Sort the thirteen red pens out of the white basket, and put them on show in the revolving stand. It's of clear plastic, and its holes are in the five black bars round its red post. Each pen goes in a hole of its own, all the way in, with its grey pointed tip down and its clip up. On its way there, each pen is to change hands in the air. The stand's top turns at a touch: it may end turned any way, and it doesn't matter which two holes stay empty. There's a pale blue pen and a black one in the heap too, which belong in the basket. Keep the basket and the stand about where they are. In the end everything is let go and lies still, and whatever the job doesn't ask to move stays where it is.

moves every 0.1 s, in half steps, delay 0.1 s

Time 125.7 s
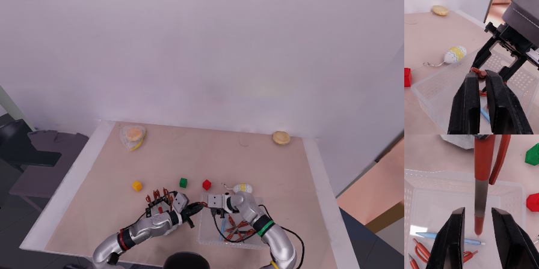C546 R513716350443580519503479598026e561674300 L504701348585519549553474419007e425698303

R518476495
R535452488
R537460484502490492506 L470500500499504510494
R527486482501478484506 L440502499497508518494
R517502489501478482500 L442500499497508516494
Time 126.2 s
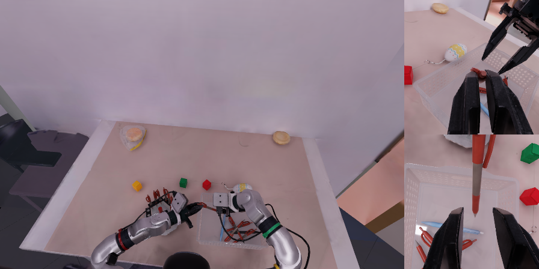C546 R518710348444581517499479598030e563672298 L501701348585522548553476419007e424696302

R527514488503476478500 L444494495497508518494
R535522484505472476500 L438492494497510522494e480466473
R543530480504468472500 L428490494496508528494e482460473
R549538477504466472500 L432488494496508530494
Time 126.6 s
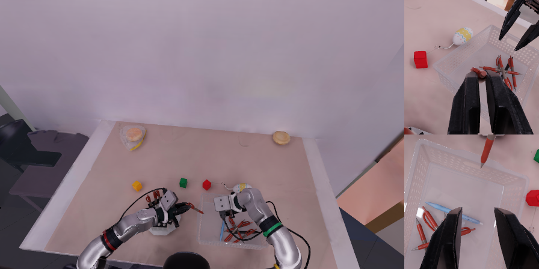C546 R522711346451587511481477595031e563672298 L491701347584534543551481416007e419688297

R549546475502466472500 L434490494496506532494
R549546473502466472500 L440490493494504532494
R545546473502466472500 L446496495492502533494
R543544476502466472500 L452500497490500533494
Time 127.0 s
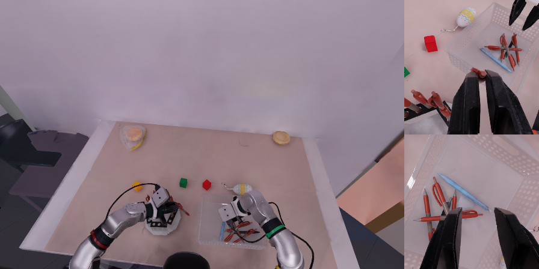C546 R529717342464593505458479588031e564673296 L481697345578550537548489413007e418681294

R529534480501476480500 L462510500491498523494
R525530485499480482500 L468512502491496521494
R523528485499480484500 L474512501493496520494
R523530485499480484500 L474506503495496520494
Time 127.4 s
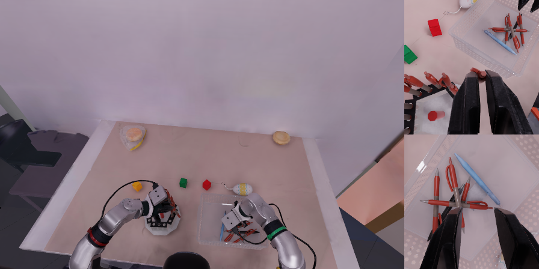C546 R534722339474597503443482580031e565674295 L476697344571562534549493413007e419678295

R519524487497486486500 L478510503495496514494
R517522489497488488500e496492500 L482512507495496512494
R515520489497486488500e496490502 L484514507497496512494
R515520489497486488500 L484512509497496514494
